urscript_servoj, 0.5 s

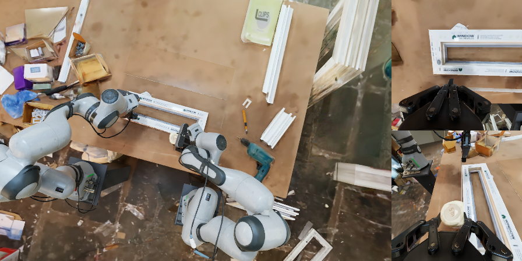R joints 83 -38 -82 -169 3 161 -84, 315 -152 125, -5 63 -78, 99 -7 -11, 62. L joints -9 1 -20 -145 -3 140 -23, 377 136 120, -10 2 -100, -8 -100 -1, 2. Camera 254 -266 1436, 10 2 -99, 22 -97 1
servoj([1.4439, -0.6704, -1.4308, -2.9455, 0.0442, 2.8175, -1.4650]) # right
rq_move(79) # right
servoj([-0.1572, 0.0168, -0.3411, -2.5243, -0.0461, 2.4398, -0.4012]) # left
rq_move(249) # left

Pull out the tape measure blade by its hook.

servoj([1.7630, -0.6638, -1.5791, -2.9418, 0.0825, 2.9969, -1.4873]) # right
rq_move(191) # right
servoj([-0.2232, 0.0018, -0.4039, -2.6141, -0.0654, 2.5604, -0.5940]) # left
rq_move(255) # left
